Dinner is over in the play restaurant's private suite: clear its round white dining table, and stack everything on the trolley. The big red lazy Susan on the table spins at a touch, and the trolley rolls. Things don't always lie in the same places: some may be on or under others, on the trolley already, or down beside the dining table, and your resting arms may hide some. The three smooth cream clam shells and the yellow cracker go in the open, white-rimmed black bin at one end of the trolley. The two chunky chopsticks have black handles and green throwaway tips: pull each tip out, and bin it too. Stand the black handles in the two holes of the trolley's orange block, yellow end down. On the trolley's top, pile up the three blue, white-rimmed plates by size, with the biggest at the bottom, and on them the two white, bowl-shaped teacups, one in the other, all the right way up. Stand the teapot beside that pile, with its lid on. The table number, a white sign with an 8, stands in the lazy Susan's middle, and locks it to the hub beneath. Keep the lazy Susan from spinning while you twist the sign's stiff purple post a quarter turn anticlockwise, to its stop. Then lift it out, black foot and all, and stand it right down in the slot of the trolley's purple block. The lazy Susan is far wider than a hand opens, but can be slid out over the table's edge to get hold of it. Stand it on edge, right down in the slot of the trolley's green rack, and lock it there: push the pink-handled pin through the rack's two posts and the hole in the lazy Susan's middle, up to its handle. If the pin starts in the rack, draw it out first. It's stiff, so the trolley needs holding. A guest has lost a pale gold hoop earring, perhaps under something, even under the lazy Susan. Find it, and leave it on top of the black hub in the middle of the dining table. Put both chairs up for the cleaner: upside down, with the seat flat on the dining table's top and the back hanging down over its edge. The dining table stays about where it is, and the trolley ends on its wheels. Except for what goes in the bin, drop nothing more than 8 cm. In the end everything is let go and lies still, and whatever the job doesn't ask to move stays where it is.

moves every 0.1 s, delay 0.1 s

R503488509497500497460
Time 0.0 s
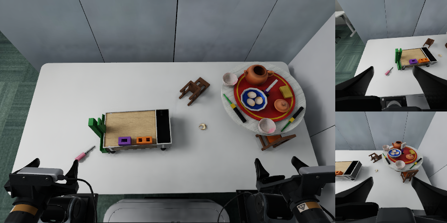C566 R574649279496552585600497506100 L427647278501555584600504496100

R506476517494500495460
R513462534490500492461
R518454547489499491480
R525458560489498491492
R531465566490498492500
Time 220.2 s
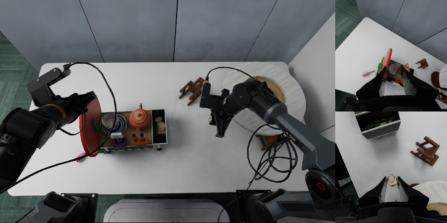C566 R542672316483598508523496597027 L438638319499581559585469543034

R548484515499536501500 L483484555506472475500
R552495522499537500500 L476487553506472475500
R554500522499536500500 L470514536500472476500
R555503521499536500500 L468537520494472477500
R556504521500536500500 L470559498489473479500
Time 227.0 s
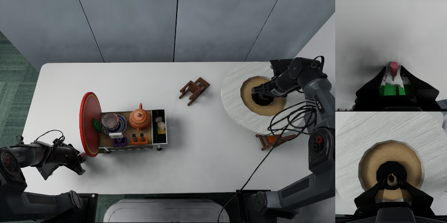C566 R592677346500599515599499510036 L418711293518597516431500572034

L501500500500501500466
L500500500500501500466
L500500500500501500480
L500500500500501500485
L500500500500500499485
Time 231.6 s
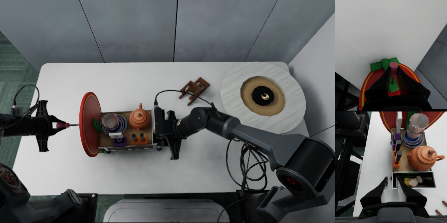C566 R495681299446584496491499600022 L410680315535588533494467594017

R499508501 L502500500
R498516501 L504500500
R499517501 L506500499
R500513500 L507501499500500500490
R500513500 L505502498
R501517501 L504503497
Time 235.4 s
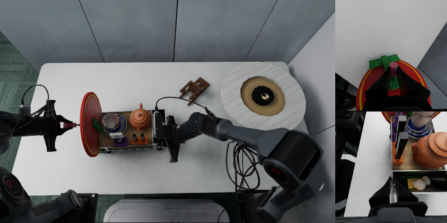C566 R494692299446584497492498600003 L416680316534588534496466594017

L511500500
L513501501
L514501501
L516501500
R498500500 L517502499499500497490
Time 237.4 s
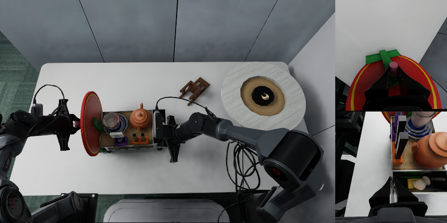C566 R494692299446584497493499600003 L426680317532588535495464593017

L508501499499501498490
L508501499499501498490
L508501499498501497490
L505501499498501497490
L502500500
L501500500
R500500501500499500518 L501500500499501498517
R500500501500499500518 L502500500499501498517
R501500501500500500512 L502500500499501498513
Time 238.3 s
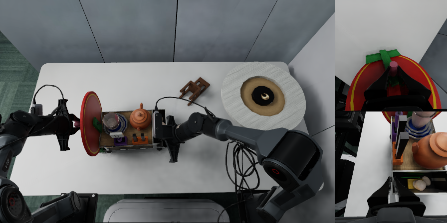C566 R494693299446584497492498600013 L426680317532588535494465593025

R501498501
R501498501
R501498501
R501498501
R501498501
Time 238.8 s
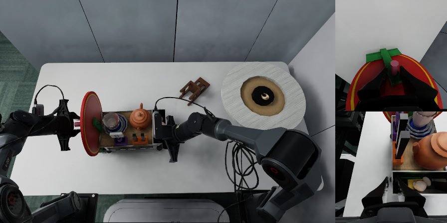C566 R494693299446584497492498600019 L426680316534588534495466594032

hold
hold
hold
hold
hold
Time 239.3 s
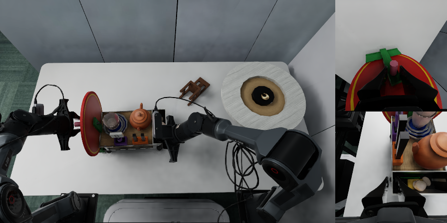C566 R494693299446584497492498600019 L426680317534588534495465594032

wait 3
R500484499 L495495498
R500467498 L491490496
R505466505505491494500 L485481493501502502500
R510474512510482487500 L482474491502504504500
R519492522515477480500 L486463492506511511500
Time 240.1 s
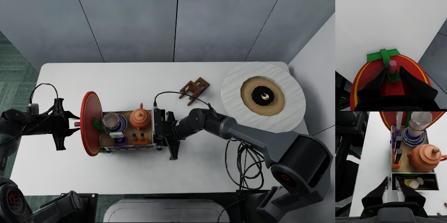C566 R494684300447585497488497599019 L423676316535587534494465594032

R525503528517476475500 L492457493510517516500
R529515536517477472540 L495453492513521522500
R531521541517478471540 L496453491514523525500
R533520547518479471540 L496462490514523527513
R533517551519479471533 L496472490515523528513
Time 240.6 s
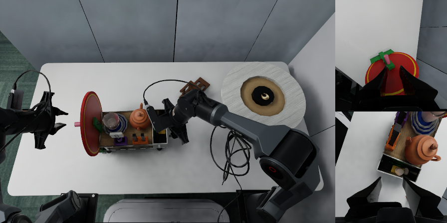C566 R505685313478597505454485587059 L419659314523588541525454585035

R533512555519480470520 L496482492515522529508
R533507558519481469507 L495487494516522529500
R533504560519483468500 L494491495515521529500
R532502562520484467500 L494491495515521530500
R527503558519486470500 L495490496515521530500
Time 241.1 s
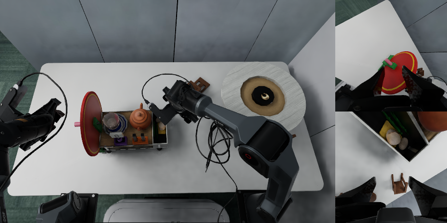C566 R518688335513595530428488568085 L418651310505584554565456562045

R523504553518488473500 L495489496515521531500
R516505542514491478500 L496487496515520531500
R511504534512492483500 L496486497515520531500
R506503521507496490500 L497486497514517529500
R503502511504498495500 L498487498513516527500
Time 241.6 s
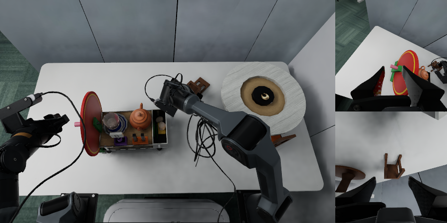C566 R526690353534579551417500556085 L417647308492572569592479532045

R500502505501499498500 L498489498511512521500
R500503503 L498491499509510518500
R500503502 L499494500506506511500
R501504502 L499496501504502505500
R501504501 L499497501503500502500
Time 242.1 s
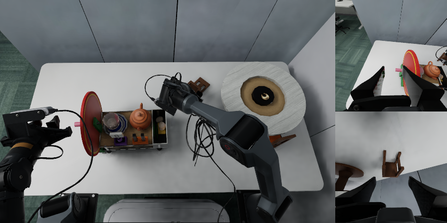C566 R526690355535577553416500555085 L417643307487561578599501516045

R501502501 L499497501503499501500
L499498501503499501500
L500498501503499501500
L500498500
hold
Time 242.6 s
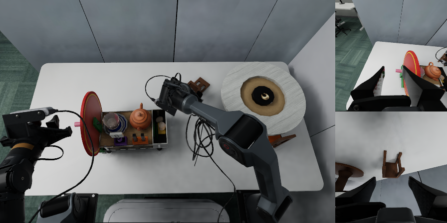C566 R526690355536577553416501555085 L416643307486559579599501517045

hold
hold
hold
R506506507
R512512514
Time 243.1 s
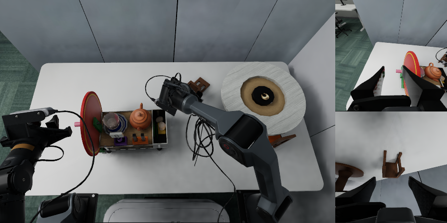C566 R526690355536577553416501555085 L416642307485558580599501517045

R511513513
R507510510
R504511508501498500500
R503514508
R503516508
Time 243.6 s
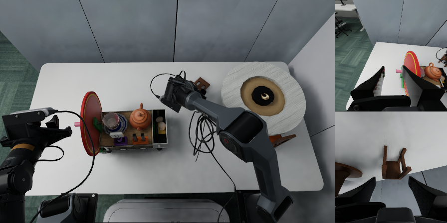C566 R531694360537576554417502555085 L416642307485558580599501517045

R504515507
R503512505
R502508503
R500506501
R499504500
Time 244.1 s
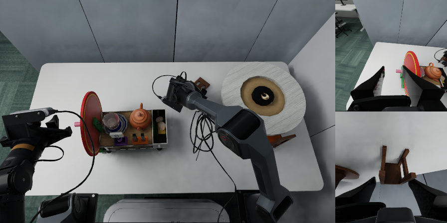C566 R532698363537576554416502554085 L416642307485558580599501517045

R498503499
R498503499
R498503499
R499503499
R500502499499500500460
R500501499499500500460
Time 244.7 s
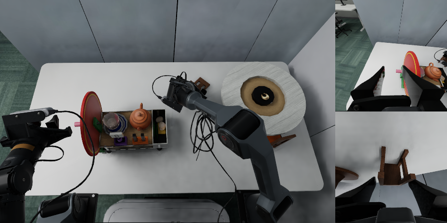C566 R532699363536576554416501554078 L416642307485558580599501517045

R500500500500500500460
R500500500500500500460
R500500500500500500460
R500500500500500500460
hold
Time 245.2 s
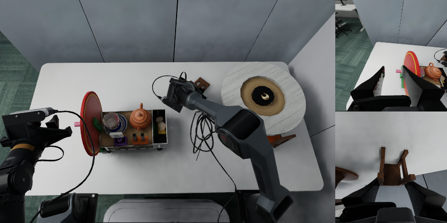C566 R532699363536576554416501554064 L416642307485558580599501517045

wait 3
R501485501500501501490
R502471502500502503490
R506455508501508512490
R510442515503514522490
R514434520504518529490
R517432520504519532490
R520443513501518532490
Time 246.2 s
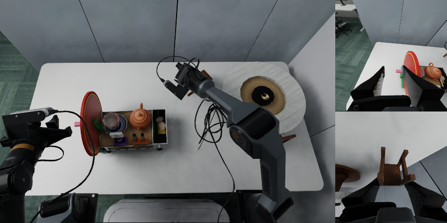C566 R535684367526582551426483566064 L416642307485558580599501517045

R523455507498518532490
R525471500494517532490
R525481496492517532490
R522482495492517533490
R520481494493516533490
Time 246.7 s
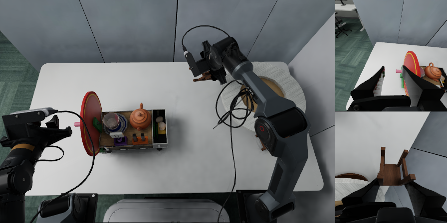C566 R545672369502591540460464584064 L416642307485558580599501517045

R518476496495516534490
R517471498497516535490
R517464501500516535490
R517459503502516535490
R519464502501517534490
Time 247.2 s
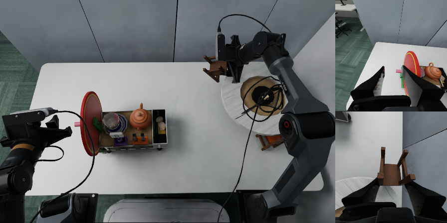C566 R555665369471589536500462593064 L416642307485558580599501517045

R520471500500517534490
R520492493495517532490
R519509487491517530490
R516516485489516527490
R513516486490515523490
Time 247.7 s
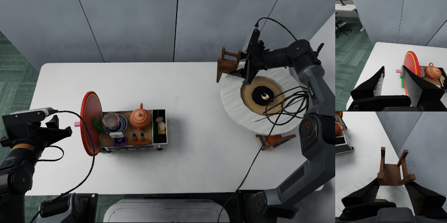C566 R564664366447575539538480590064 L416642307485558580599501517045

R510509490494513519490
R507505493496511515490
R503498498499507510490
R500492501501504505490
R498489502503501503490
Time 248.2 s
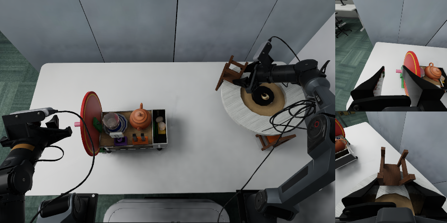C566 R568670362439568540555499584064 L416642307485558580599501517045

R498489502503500502490
R498489503503500502490
R497489502503501502490
R498490502
R499493501
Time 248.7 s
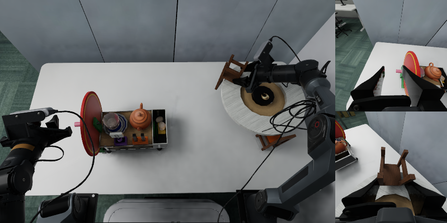C566 R568669362438567542555499583064 L416642307485558580599501517045

R500497501
hold
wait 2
R504507497
R508513495
R507516495
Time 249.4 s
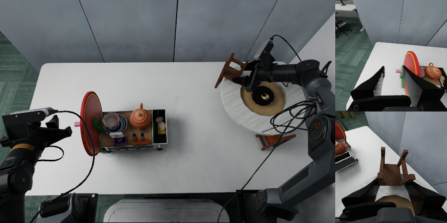C566 R568669362438566543555498583064 L416642307485558580599501517045

R505516498
R502512500
R500509501
R500508500
R500507500
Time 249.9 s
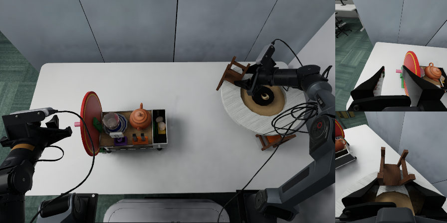C566 R570671361438565544556497583064 L416642307485558580599501517045

R500507500498500500514
R500507500498500500509
R500505500498500500507
R500504500
R500503500
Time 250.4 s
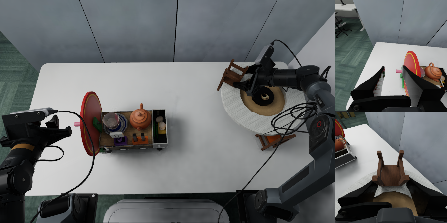C566 R570672361438566543555498583072 L416642307485558580599501517045

hold
hold
hold
hold
hold
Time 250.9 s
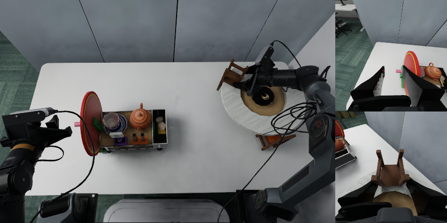C566 R570673361438566543556498583072 L416642307485558580599501517045

R503498498
R505497496
R508496494
R509494492
R511491490
R511489488
R507488487501497498500
